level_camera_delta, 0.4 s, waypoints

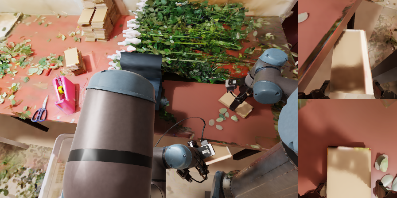R 355 769 365, -10 99 -9, -73 -13 -67, 87. L 162 823 123, 43 89 12, 26 0 -96, 78. Camera 781, -10 87 48, 99 11 0

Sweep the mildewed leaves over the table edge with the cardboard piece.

R478493481489500511501 L506500508500488499460
